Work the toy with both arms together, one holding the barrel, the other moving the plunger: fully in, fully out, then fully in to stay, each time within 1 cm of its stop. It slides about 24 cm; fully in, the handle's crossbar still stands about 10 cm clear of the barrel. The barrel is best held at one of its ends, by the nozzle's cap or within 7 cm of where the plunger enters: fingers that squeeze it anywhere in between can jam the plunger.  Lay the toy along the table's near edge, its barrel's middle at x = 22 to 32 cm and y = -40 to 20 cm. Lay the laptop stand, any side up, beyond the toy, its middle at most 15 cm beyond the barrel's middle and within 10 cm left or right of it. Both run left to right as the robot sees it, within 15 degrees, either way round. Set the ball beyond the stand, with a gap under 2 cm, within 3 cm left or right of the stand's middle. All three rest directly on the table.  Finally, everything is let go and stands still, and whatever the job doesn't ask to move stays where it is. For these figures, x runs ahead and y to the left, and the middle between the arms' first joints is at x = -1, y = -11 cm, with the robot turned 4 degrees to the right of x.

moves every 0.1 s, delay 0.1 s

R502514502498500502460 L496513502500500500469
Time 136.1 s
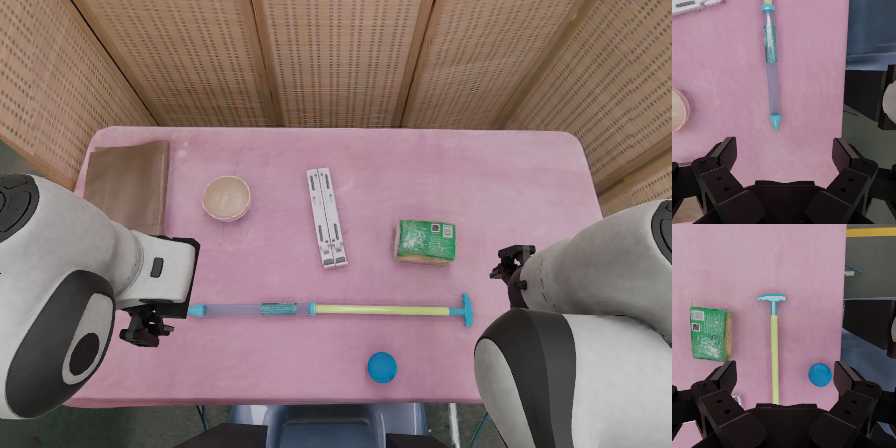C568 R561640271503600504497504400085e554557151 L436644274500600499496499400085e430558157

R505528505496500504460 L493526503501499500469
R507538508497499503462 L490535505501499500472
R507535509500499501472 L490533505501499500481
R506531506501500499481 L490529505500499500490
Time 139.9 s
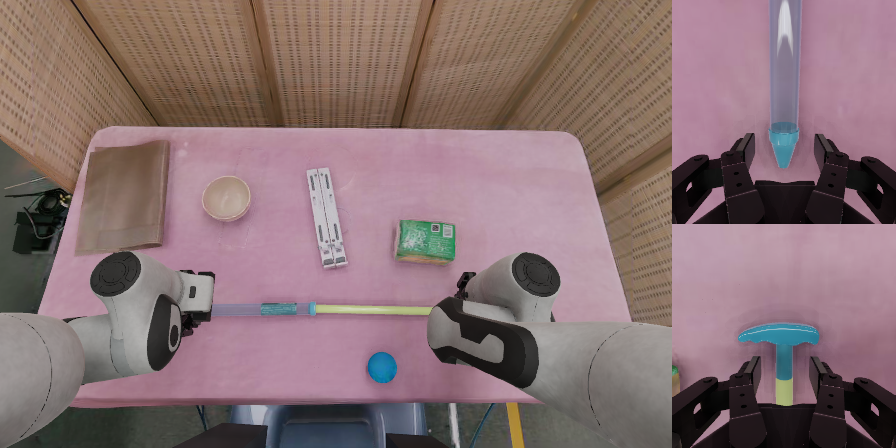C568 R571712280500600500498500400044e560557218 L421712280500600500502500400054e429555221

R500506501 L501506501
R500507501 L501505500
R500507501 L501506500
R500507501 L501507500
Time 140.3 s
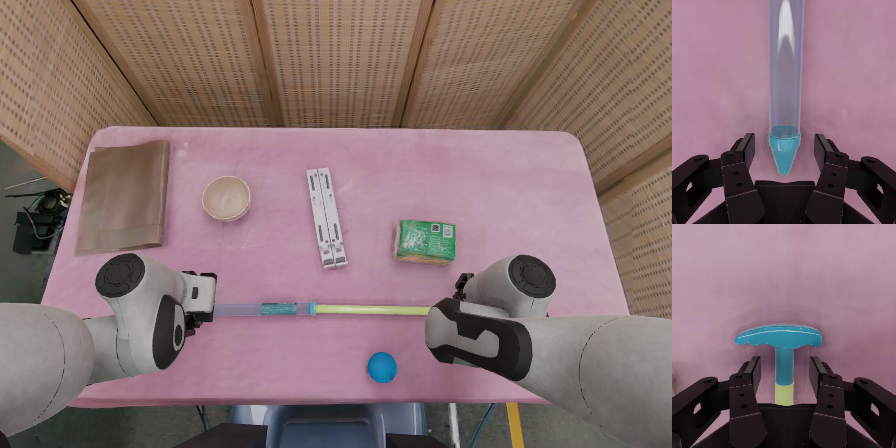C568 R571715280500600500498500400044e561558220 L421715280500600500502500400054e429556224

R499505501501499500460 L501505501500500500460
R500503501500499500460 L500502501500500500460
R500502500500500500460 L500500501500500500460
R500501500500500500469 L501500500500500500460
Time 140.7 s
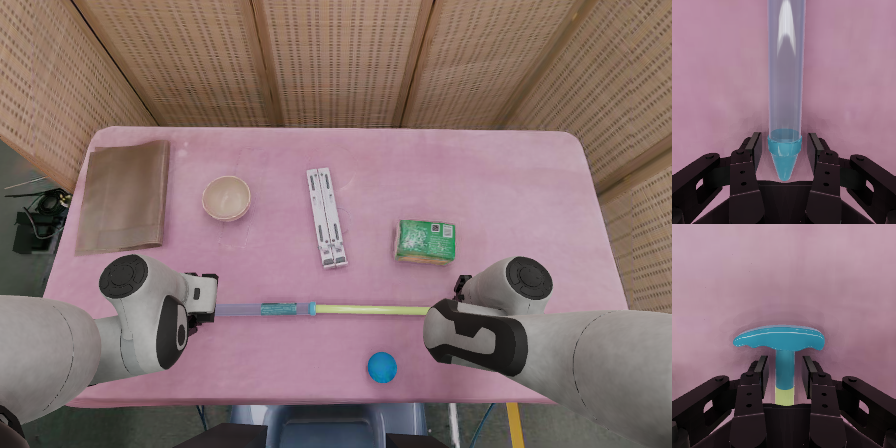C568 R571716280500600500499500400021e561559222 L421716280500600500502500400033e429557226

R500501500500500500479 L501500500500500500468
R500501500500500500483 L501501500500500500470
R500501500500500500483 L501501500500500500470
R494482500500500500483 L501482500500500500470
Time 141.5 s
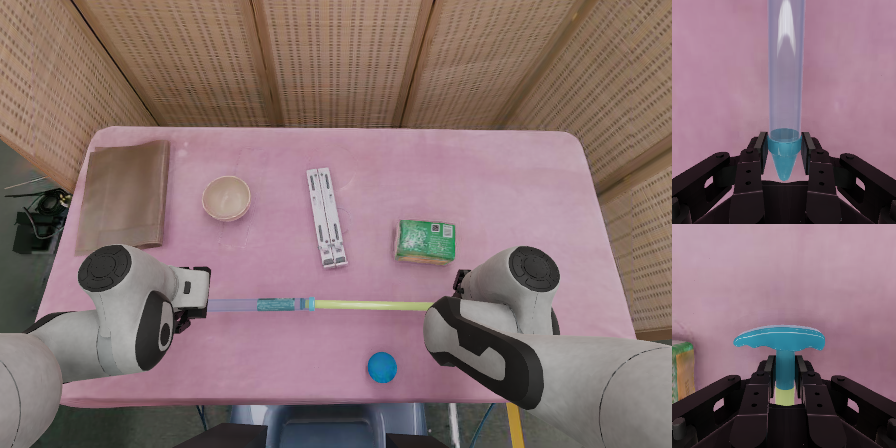C568 R563706280500600500499500400017e558554210 L421705280501600500503500400030e429552212

R465502501 L502503500
R466497502 L502497501
R464497501 L502498500
R464498500 L502499500
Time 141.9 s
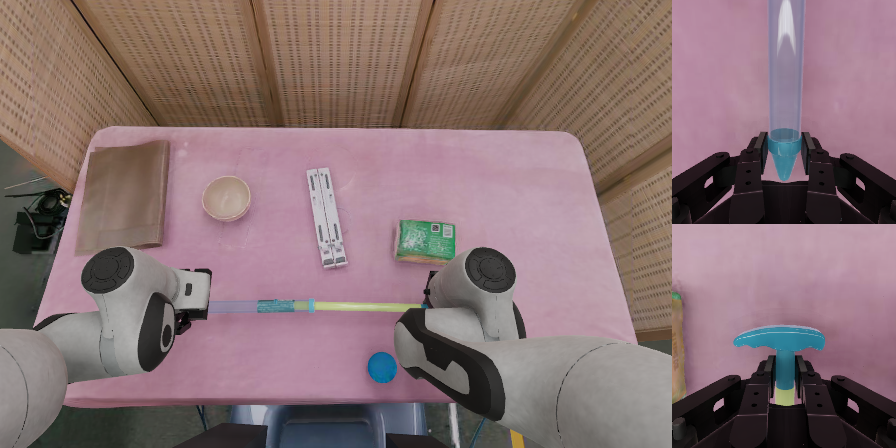C568 R548706281500600500499500400017e554554211 L421706280500600500502500400030e429553214

R465498501
R465498501
R464499502
R464499501
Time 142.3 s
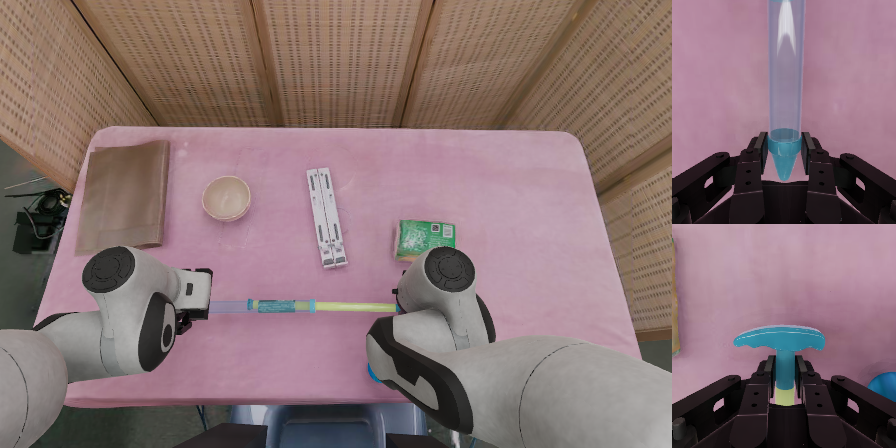C568 R534706281500600500499500400017e551554212 L421706280500600500502500400030e429552214

R465499501
R468499501
R473499501
R478499501
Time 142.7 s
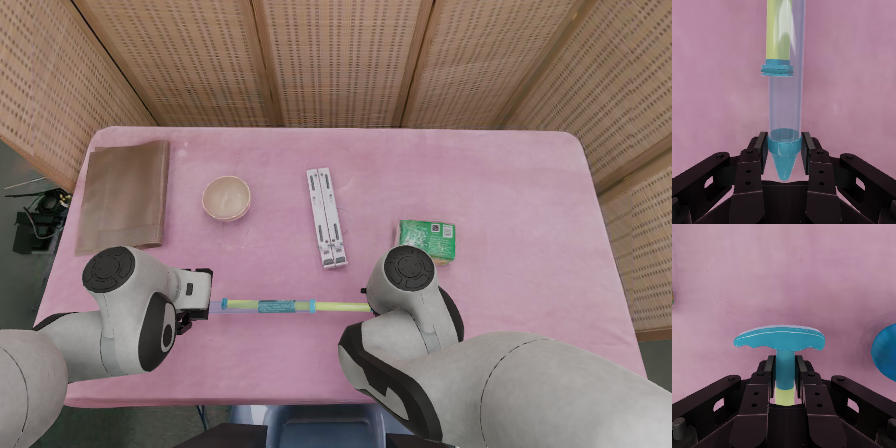C568 R521706281500600500499500400017e548555213 L421706280500600500502500400030e429552214

R488499500
R489499500
R489499500
R487499500
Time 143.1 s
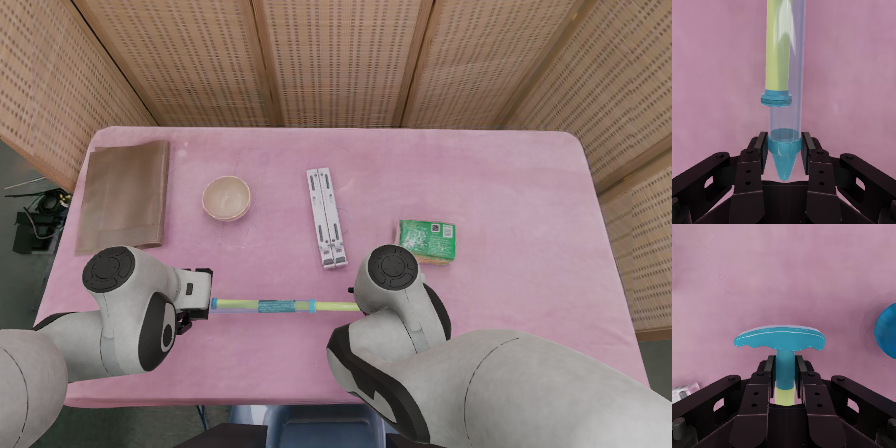C568 R517705281500600500499500400017e547555214 L421706280500600500502500400030e429552214

R489500500
R491500500
R491500500
R491499500
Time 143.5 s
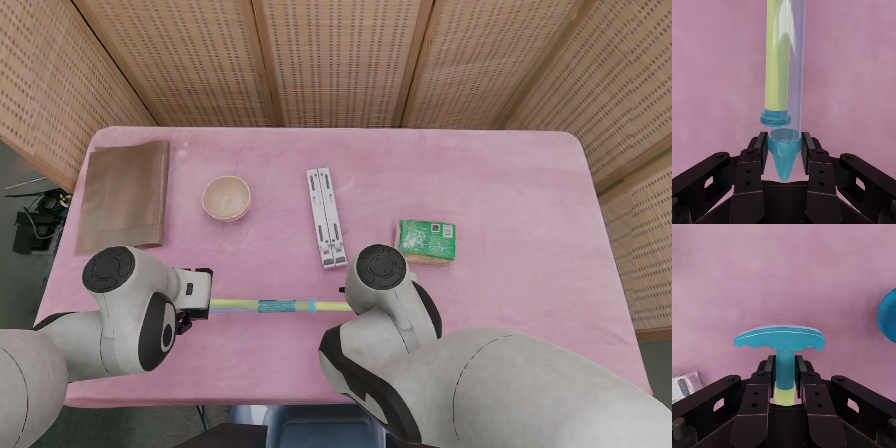C568 R513706281500600500499500400017e545556214 L421706280500600500502500400030e429552214

R491499499
R494499499
R496500499
R499500500
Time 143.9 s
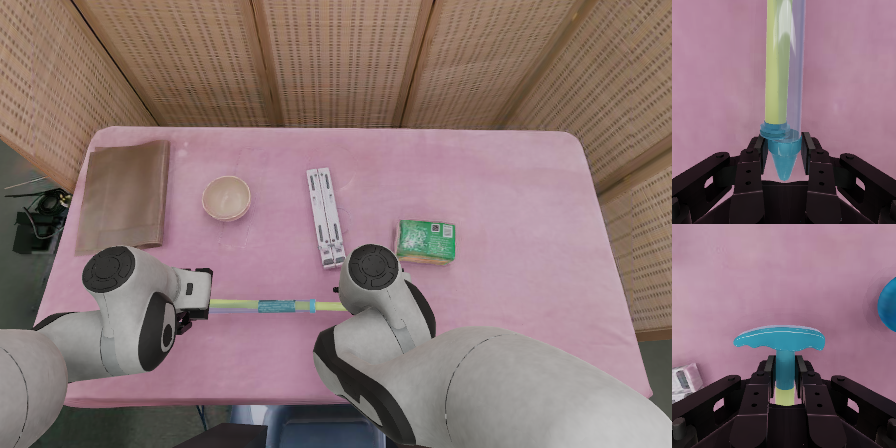C568 R511705281500600500499500400017e545556214 L421706280500600500502500400030e429552214

hold
R513500499
R528500499
R541500498
R541499497 L497500499
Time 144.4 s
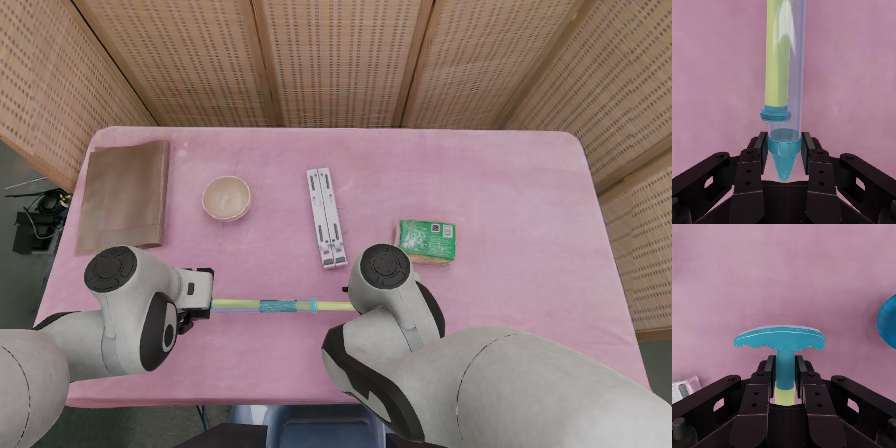C568 R520706281500600500499500400017e547555214 L422706281500600500503500400030e429552214

R536499498 L497500499
R535499498
R537499498
R537499498
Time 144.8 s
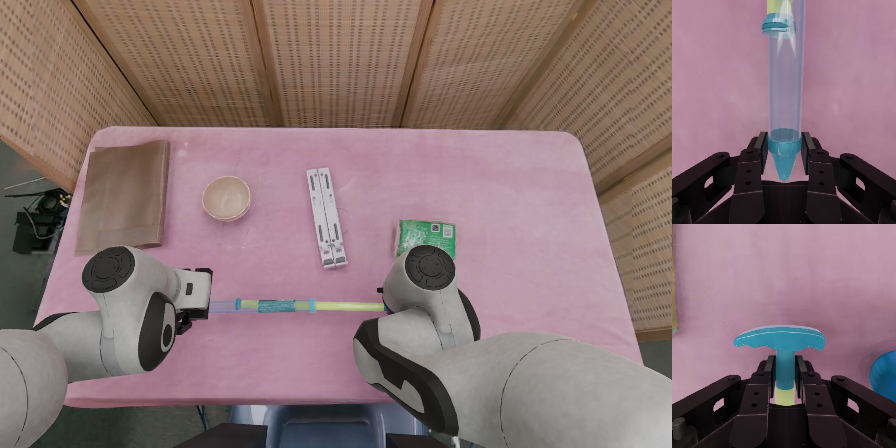C568 R535706281500600500499500400017e551554212 L421706280500600500503500400030e429552214

R536499498
R536499498
R536499498
R537499499
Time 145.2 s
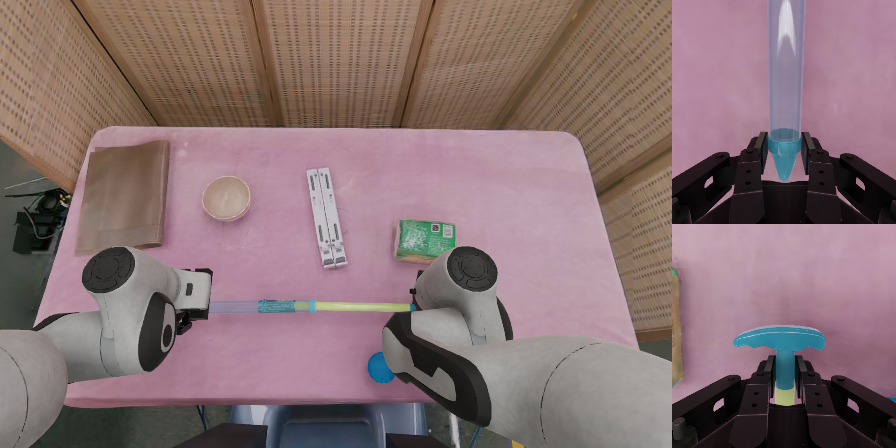C568 R550706281500600500499500400017e555554211 L421706280500600500503500400030e429552213

R534499499
R529499499
R522499499
R518500499
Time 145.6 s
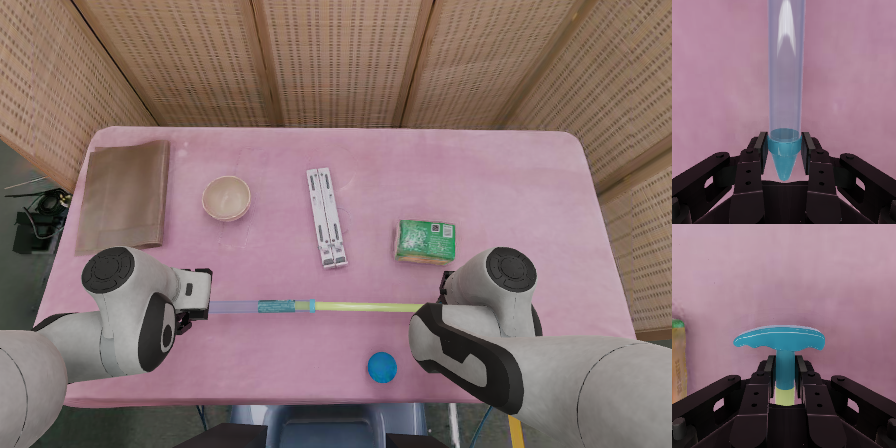C568 R562706280500600500499500400017e558554211 L421706280500600500503500400030e429552213

R516500499
R514500500
R511499500
R509499501
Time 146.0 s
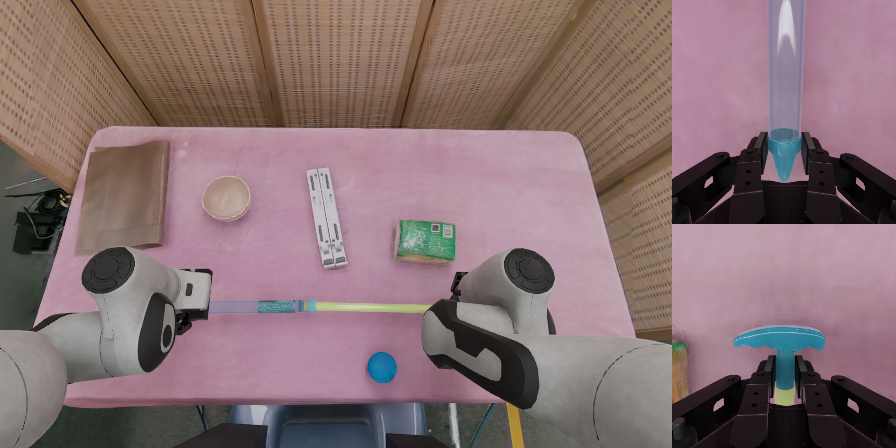C568 R567706280500600500499500400017e559554211 L421706280500600500502500400030e429552213

R509500501
R510500501
R510500501
R508499501
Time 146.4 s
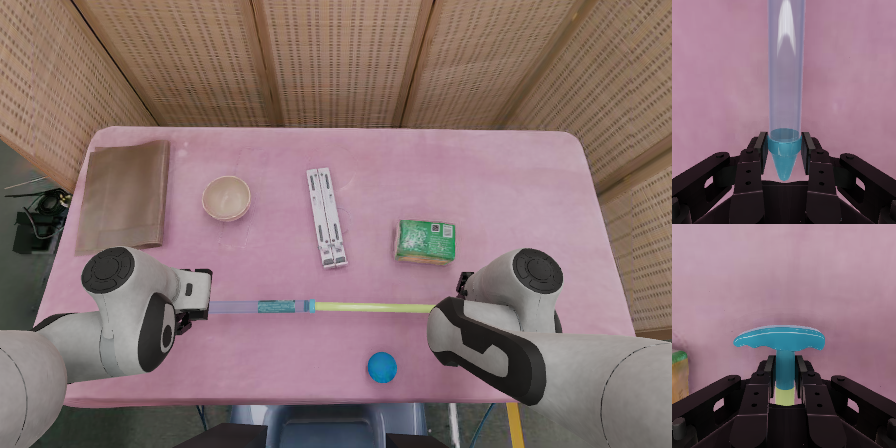C568 R570706280500600500499500400017e560554211 L421706280500600500502500400030e429552213

R504499501
R502499501
hold
hold
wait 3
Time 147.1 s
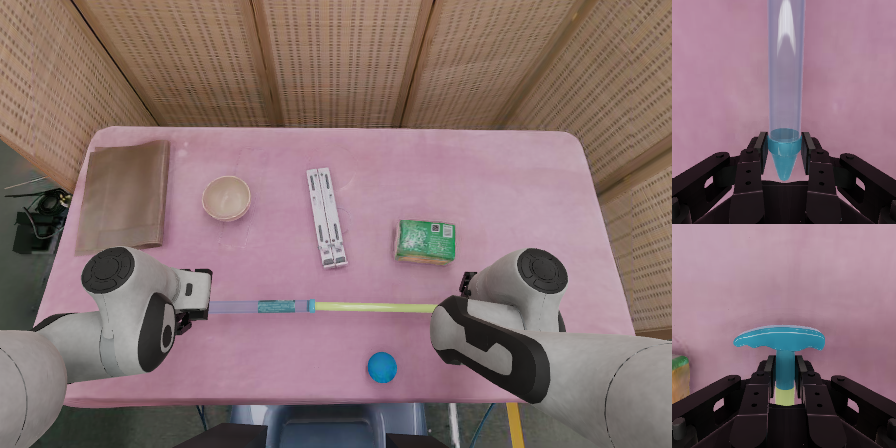C568 R571706280500600500499500400017e560554211 L421706280500600500502500400030e429552213

hold
hold
R486500500
R471499501
R458499501
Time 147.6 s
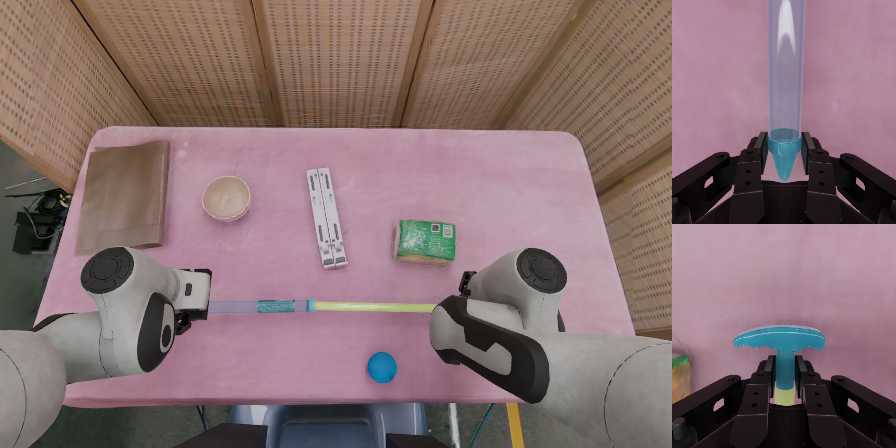C568 R566706281500600500499500400017e559554211 L420706280500600500503500400030e429552213

R458499500 L503500500
R464499499 L503500500
R464499500 L502500500
R462499500
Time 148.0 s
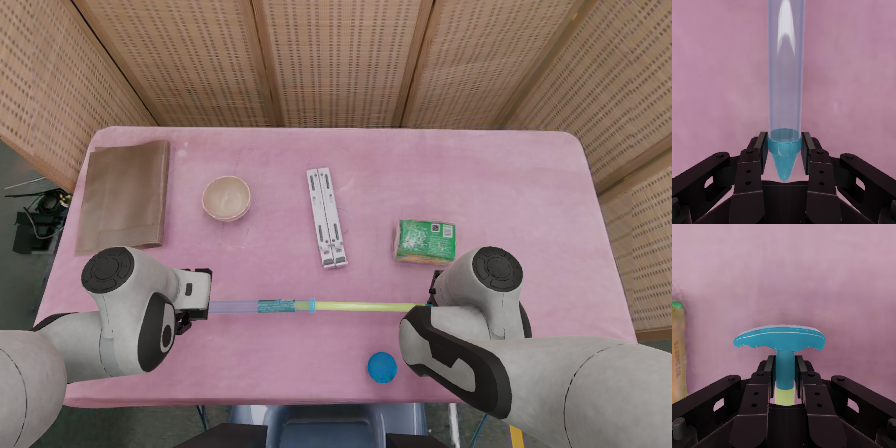C568 R553706281500600500499500400017e556554211 L421706280500600500502500400030e429552213

R462499500
R462499501
R462500501
R462501501
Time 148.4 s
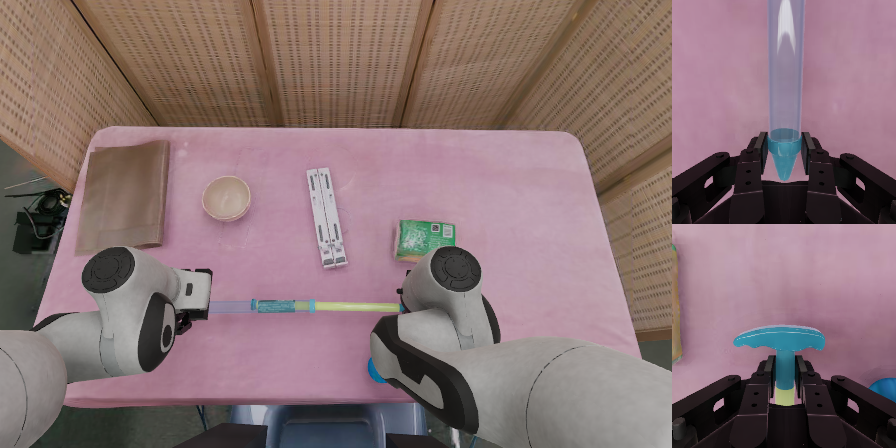C568 R536705281500600500499500400017e552554211 L421706280500600500502500400030e429552213

R463501501
R465500501
R469500500
R476501500
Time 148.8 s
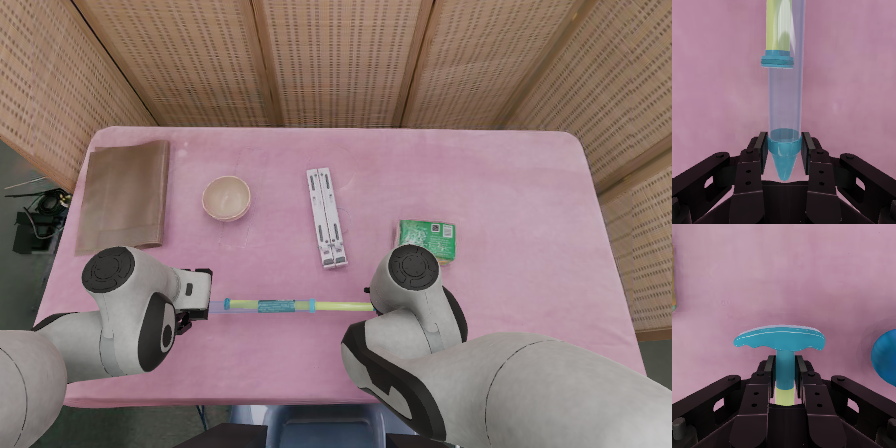C568 R522705281500600500499500400017e548555213 L421706280500600500502500400030e429552213

R481501500
R484501500
R485501499
R487501499
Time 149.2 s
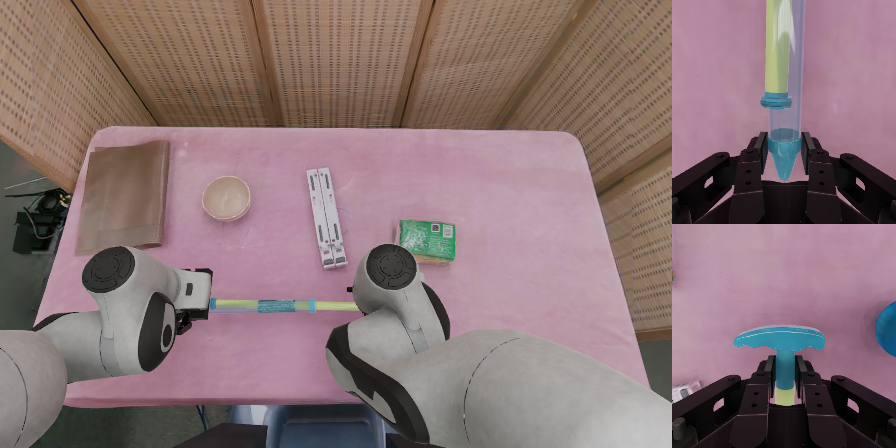C568 R516705281500600500499500400017e546555214 L421706280500600500502500400030e429552213

R489501499
R490501499
R490501499
R489501499
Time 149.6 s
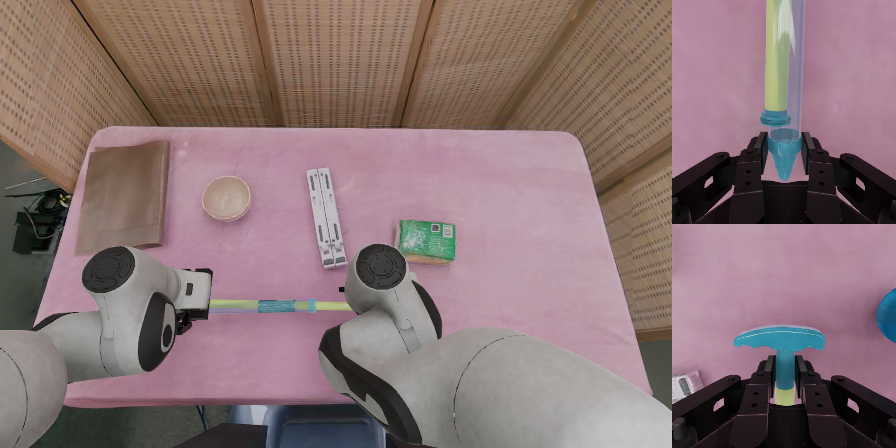C568 R513705281500600500499500400017e546556214 L421706280500600500502500400030e429552213

R491501499
R494501499
R497501499
R497501499
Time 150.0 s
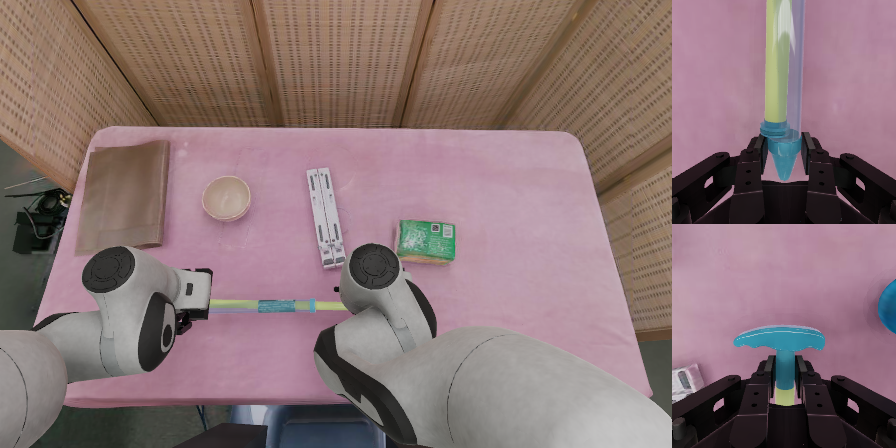C568 R512705281500600500499500400017e545556214 L421706280500600500502500400030e429552213

R497501499
R498501499
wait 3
R488500492 L488500493
R476500484 L477500486
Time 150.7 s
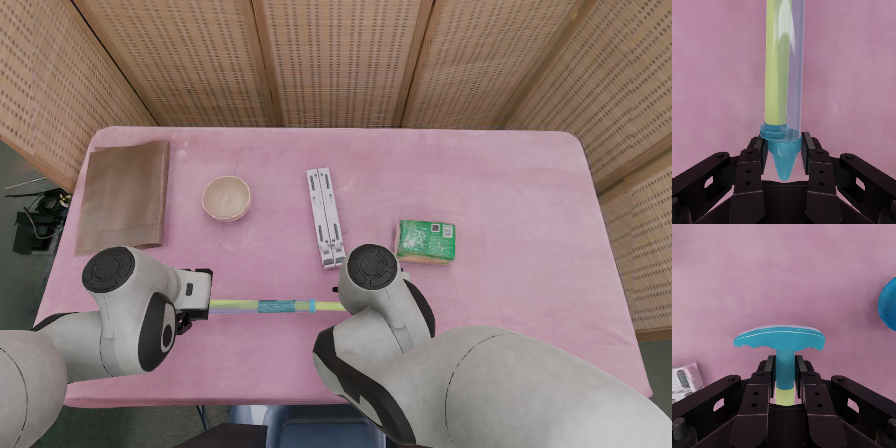C568 R510705281500600500499500400017e544556214 L420706280500600500502500400030e429552212

R469499480 L469499480
R472499481 L472498482
R476499483 L475499484
R475500482 L474501484
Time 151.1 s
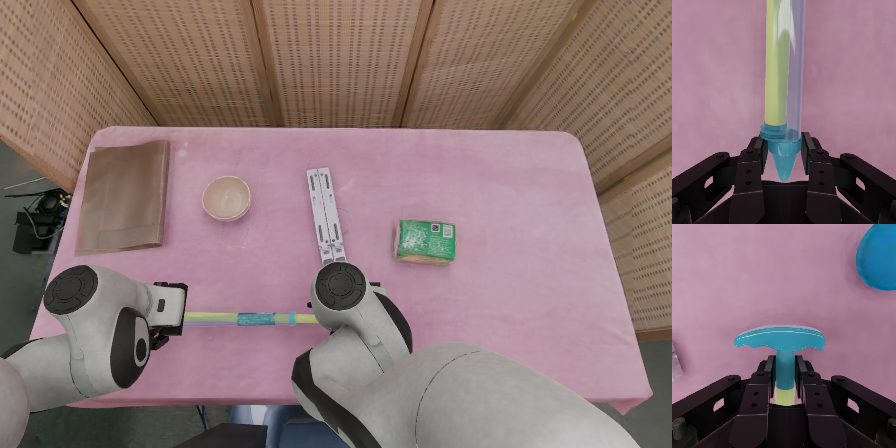C568 R498706272500600500499500400017e541556213 L408706272501600500502500400030e426552209

R485500489 L484500490
R488505492 L488504493
R489509493 L489508493
R485511490 L485511490
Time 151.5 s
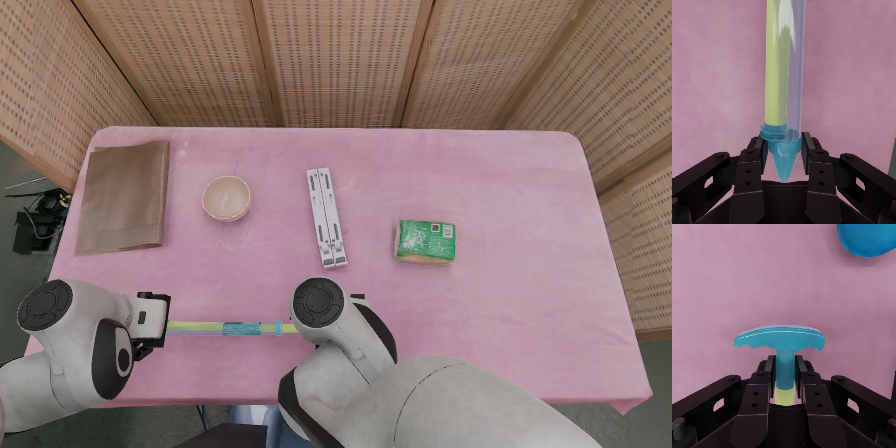C568 R491707268500600500499500400017e539556213 L402708267500600500502500400030e424552209

R491505494 L491506495
R497505499 L497506500
R498508500 L498508500
R497510499 L497511499
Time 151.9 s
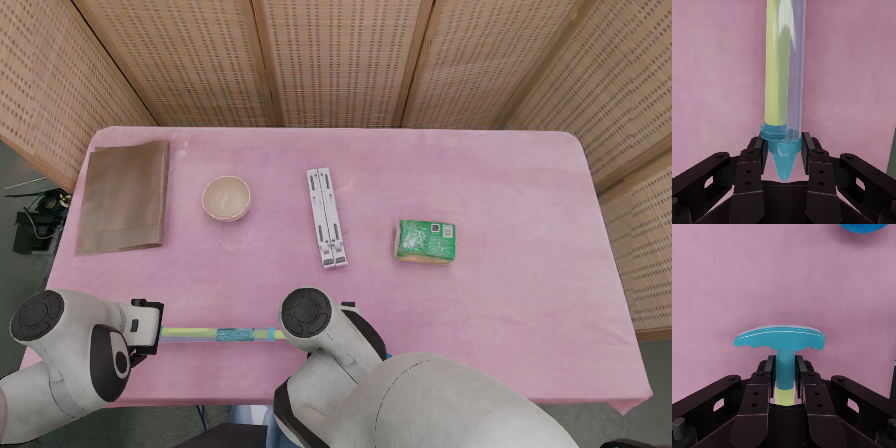C568 R489711266500600500499500400017e537558215 L399711265501600500502500400030e423553213

R498508499 L497508500
R499505500 L498506501
R498505500 L498506500
R499507500 L499508500
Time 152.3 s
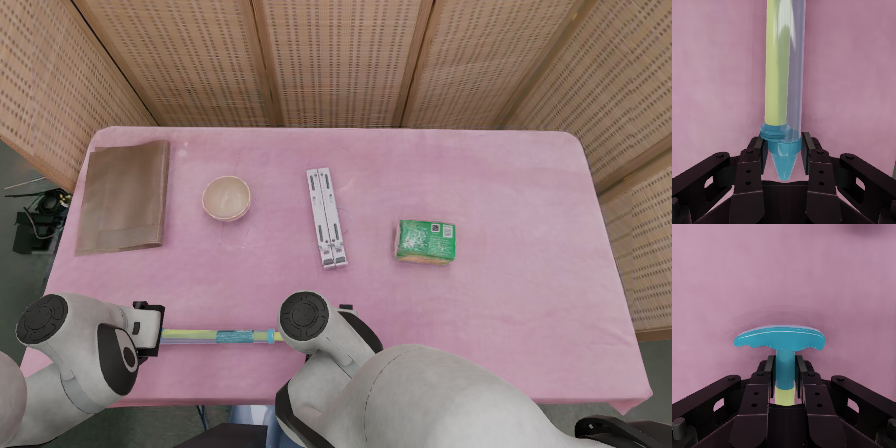C568 R488713265500600500499500400017e535559218 L398714265500600500502500400030e423554218

R500506500 L499507501
R500503501 L500504502
hold
hold
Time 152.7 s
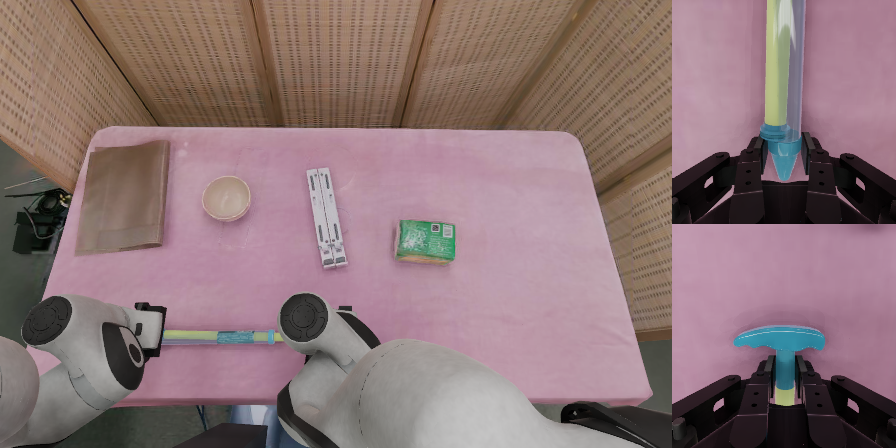C568 R488715265500600500499500400017e534561219 L398716265500600500502500400030e423555221

hold
hold
R500499500500500500523 L500500500500500500522
R500499500500500500523 L500499500500500500522
R500496500500500500523 L500497500500500500522
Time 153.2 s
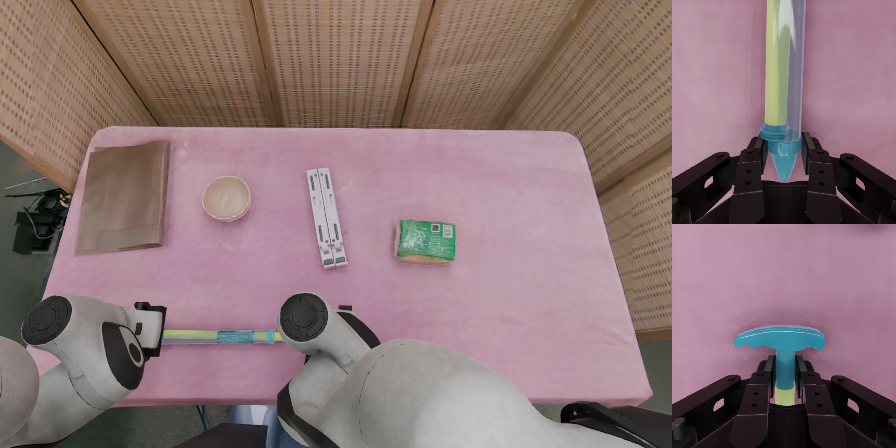C568 R487715265500600500499500400026e534560219 L398716265500600500502500400037e423555220

R501494500500500500515 L500494500500501500515
R504473499500501499540 L501472500500503500539
R507454497500501497540 L503452500500506500533
R517449493500501495540 L512446505500510500530e502485416
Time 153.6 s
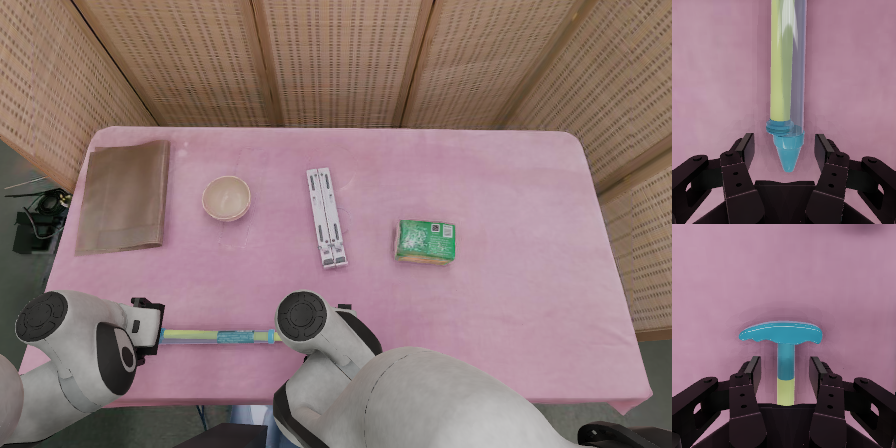C568 R488705266502600501498501400053e538557212 L399707266500600501497501400064e424553210

R524460488499502494531 L517455509499513500522
R530480486499502494522 L525480516498512500513
R530487488499502495512 L526489519499511500500
R531493488500501495500 L526495519500510499500
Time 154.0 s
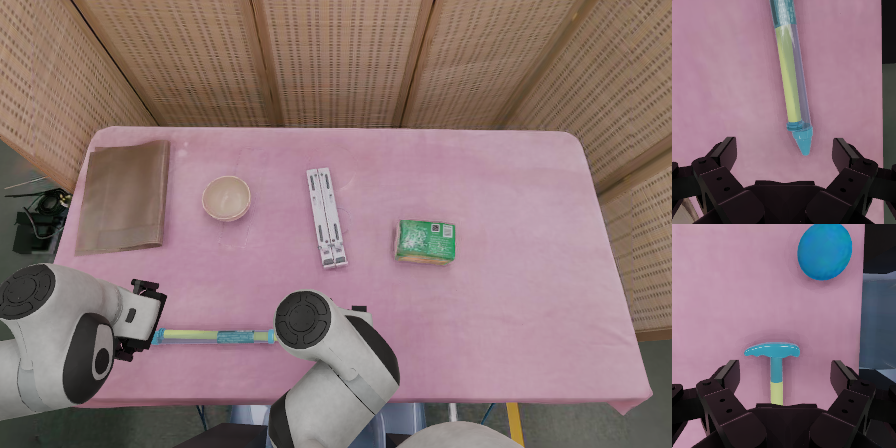C568 R498693261510599500496500400084e546551195 L408693273500600500479500402085e425550192

R533496488500501495500 L526498518500510499500
R533498487500502495500 L527501520499510500500
R533498487500502496500 L527501521500510500500
R532498487500501496500 L526501520500510500500
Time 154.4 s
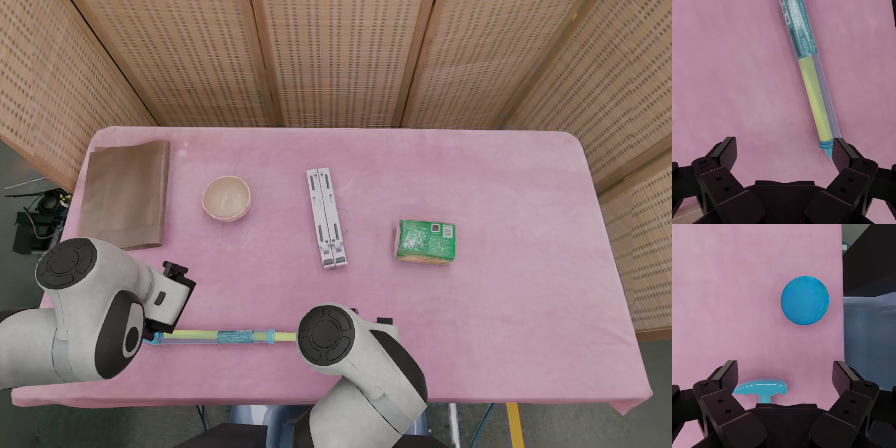C568 R511692256517599499494500400083e551550186 L419693281500600500465500406085e427550197

R533499487500501495500 L525500519500510499500
R532499487499501495500 L526500520499510499500
R532498487500502495500 L526501520499510500500
R520498493 L526501520500511500500
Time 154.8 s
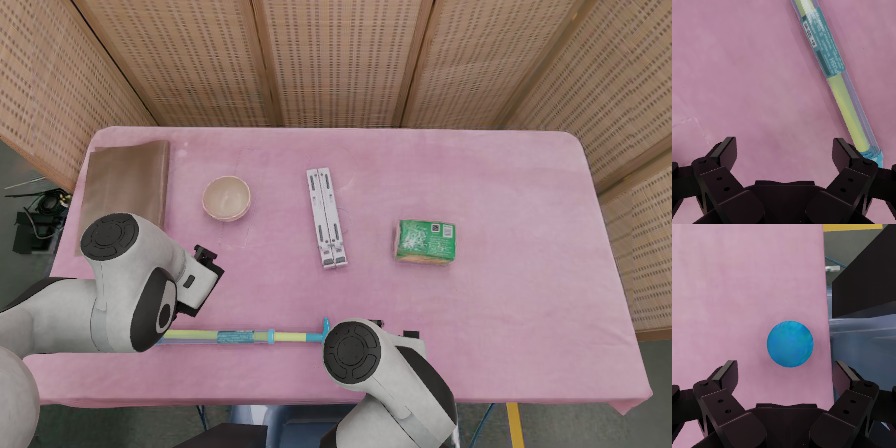C568 R524692251523597498492500400083e554550179 L431693290500600500451500413085e430551205

R507499498 L526501519500511500500
L525500520500510499500
L525500521499510500500
L526500520499510500500
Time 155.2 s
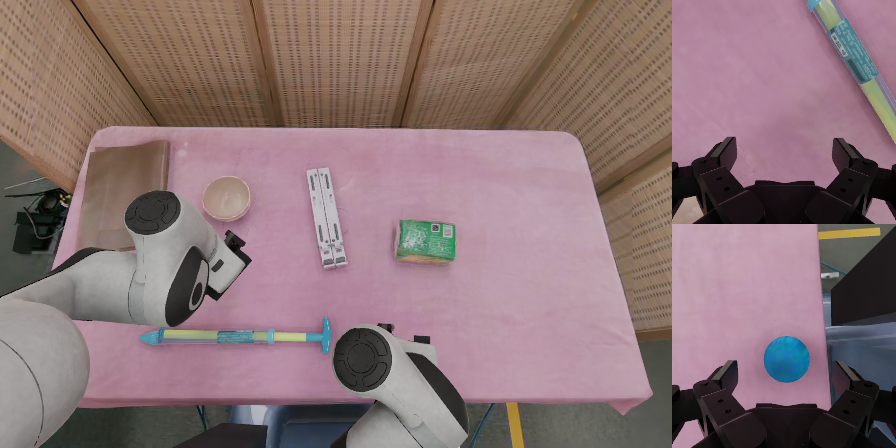C568 R526691250524597499492500400083e555550176 L442693299500600500438500422085e434552212

L526500520500510500500
L525500520500510500500
L524501520499510500500
L525501521499510500500
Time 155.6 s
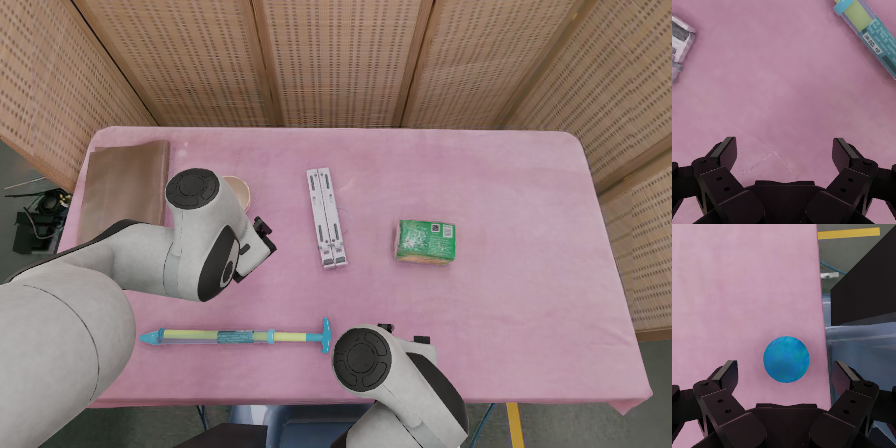C568 R526691250524597498492500400083e555550177 L453693307500600500426500432085e438555219

L526500521500510499500
L525500520500510500500
L525500520499511500500
L525501521499511500500
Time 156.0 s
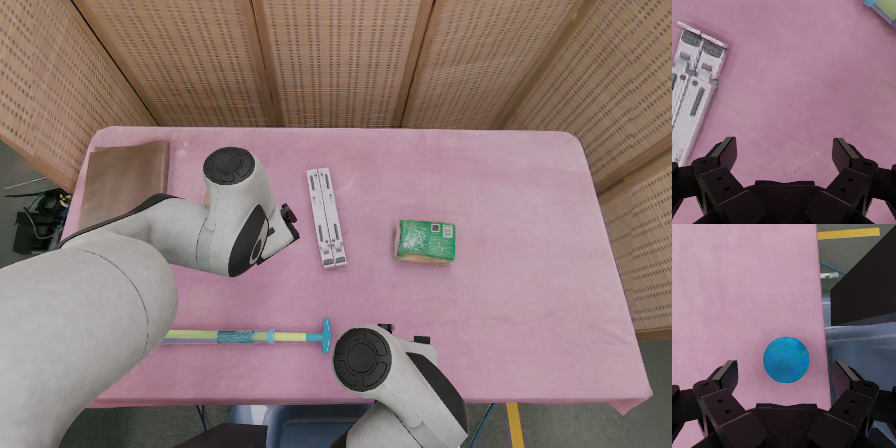C568 R526692250524597498492500400083e555550177 L465693316500600500417500445085e442558226

L524500521500510500500
L524500520500510500500
L525500520500510501500
L525500522499510501500
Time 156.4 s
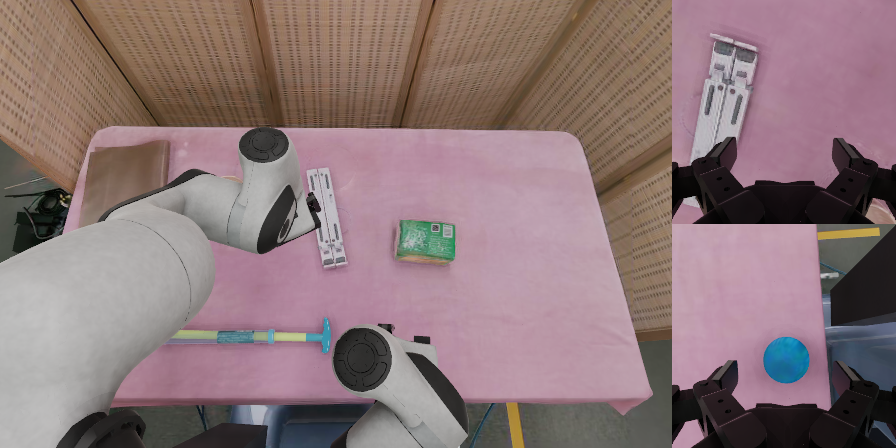C568 R526692250524597498492500400083e555550177 L477693325501600500409501458085e446562233

L524500522499511501500
L521500520500510500500
L517500517500508500500
L513501512500506501500
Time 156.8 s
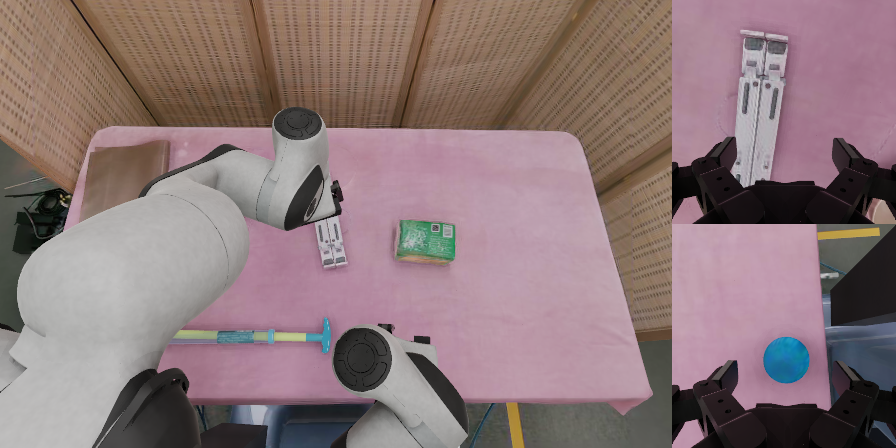C568 R526692250524597498492500400083e555550177 L487693333501600500404501471085e450567239

L506500508500503501500
L505499506500503501500
L504499506500504500500
L506500508500504500500
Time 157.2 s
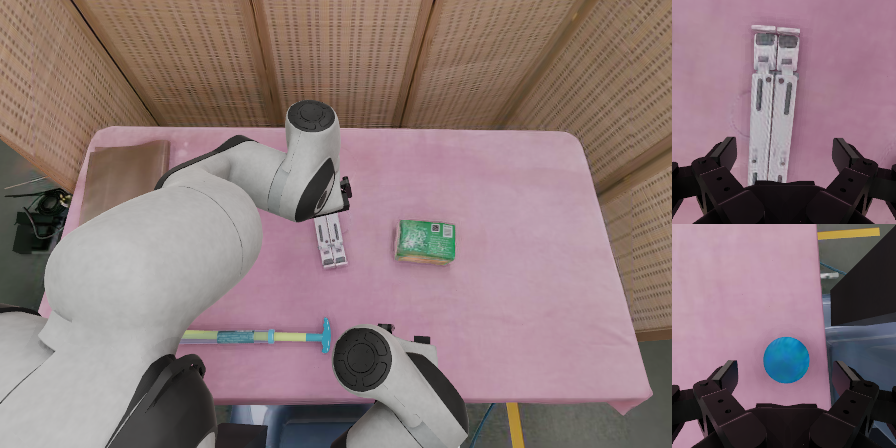C568 R526692250524597498492500400083e555550177 L491693336501600500403501476085e451569241

L504501506
L503501505500502501500
L503499505500503501500
L504500505500503501500
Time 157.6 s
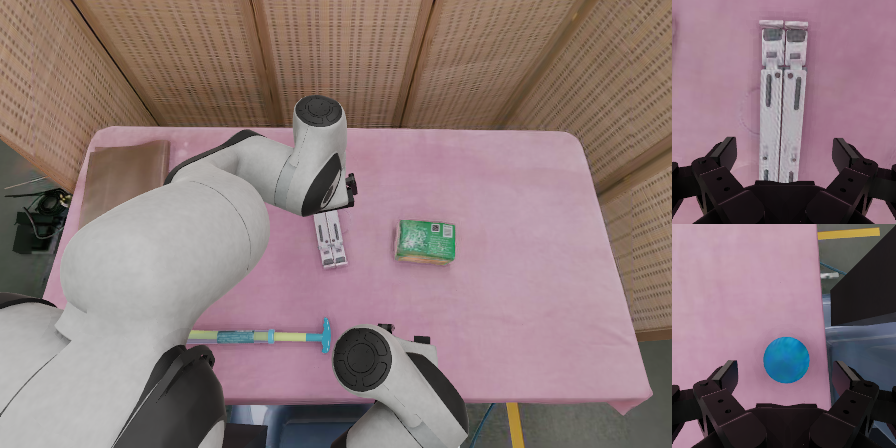C568 R526692250524597498492500400083e555550177 L493693338501600500402500479085e452571243

L503500506500503501500
L500500504
L498500502
L497500500
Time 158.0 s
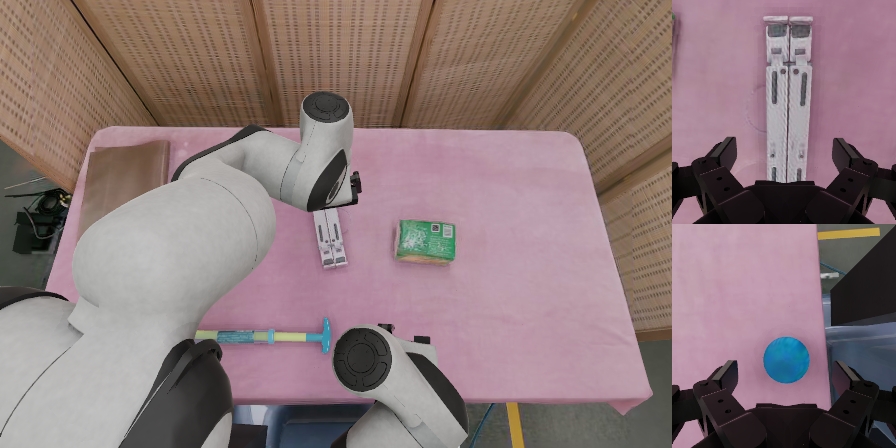C568 R526692250524597498492500400083e555550177 L495693339500600500402500481085e453572244

L497500500
L497500500
L497500500
L498500500
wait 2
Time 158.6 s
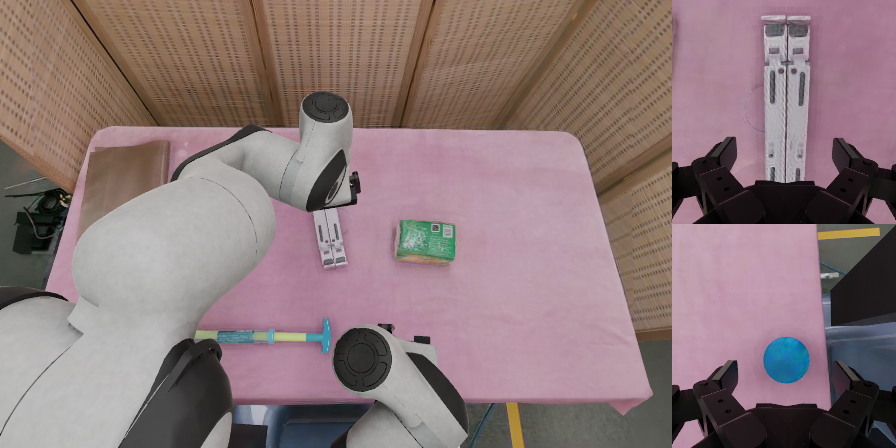C568 R526692250524597498492500400083e554550179 L494693339500600500402500482085e453573245

hold
R501511499 L499512501
R501522499 L498524502
R501529499 L499533504
R500526500 L500532504
R500512501 L501515503
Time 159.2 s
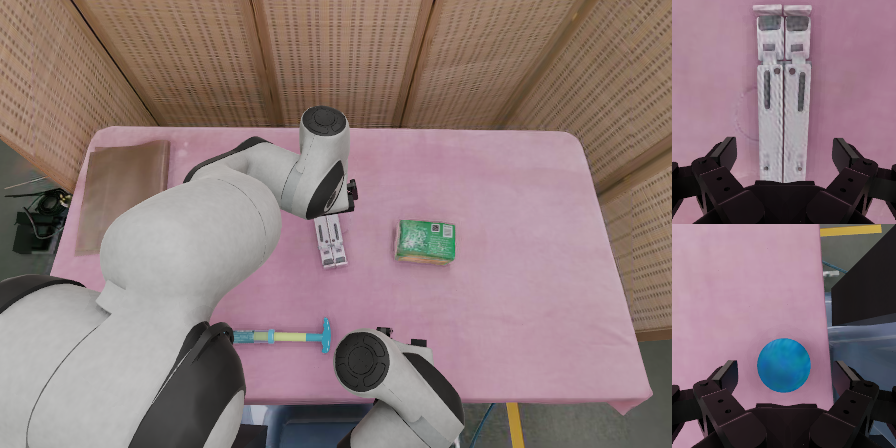C568 R527702249524597498492500400083e551550187 L493705339499600499402499482085e454576248

R499511501 L501513503
R499511502 L500515502
R500516501 L500520502
R500509501 L500513502
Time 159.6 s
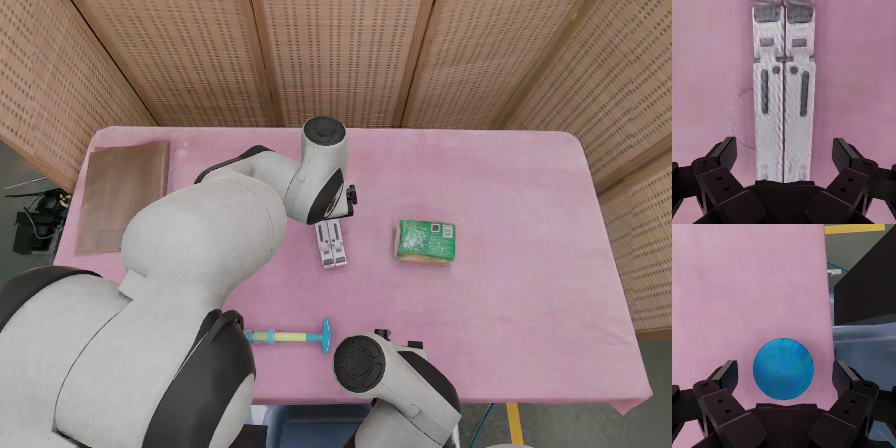C568 R526707249524597498492500400083e548551195 L493711339499600499402499482085e455579250

R500505502 L501506503
R500505501 L501506502
R500507501 L500510501
R500506501 L501510502
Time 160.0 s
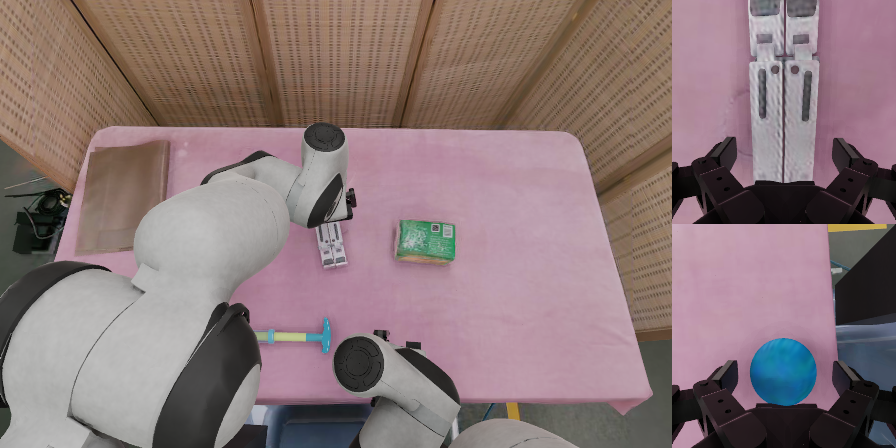C568 R526710249524597498492500400083e547551200 L493714339499600499402499482085e456581252

R500502502 L501505502
R500503501 L501505502
R501505501 L501507502
R501505501 L501507502
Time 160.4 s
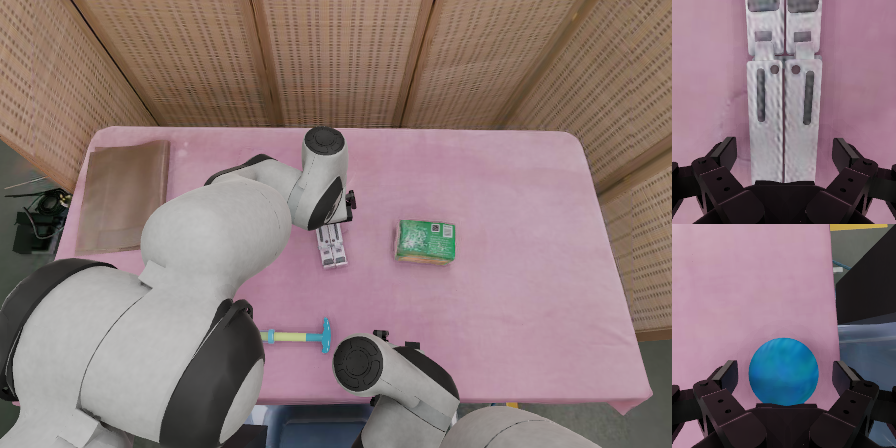C568 R526711249524597498492500400083e547552203 L493716339499600499402499482085e456583253

R501503502500500500460 L501505502500499499460
R500501502500500500460 L500502502500499499460
R500501501500500500460 L501501501500500499460
R500500501500500500460 L502501501500500499460
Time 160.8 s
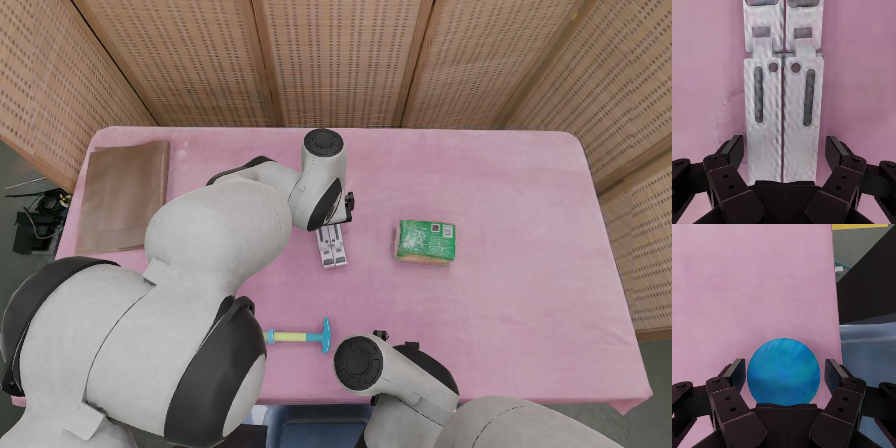C568 R526712249524597498492500400060e547553205 L493717340500600500402500482064e456584254

R501499502500500500460 L502501501500500500460
R501499501500500500460 L501502500500499500460
R501499501500500500460 L501501500500499500460
R500499501500500499460 L501501500500500500460
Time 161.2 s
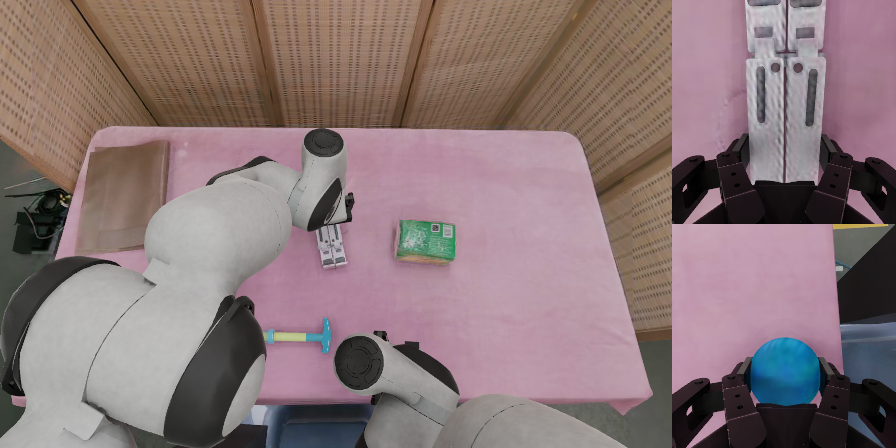C568 R526712249524597498492500400053e547553205 L493717340500600500402500482059e456584254

hold
hold
hold
hold
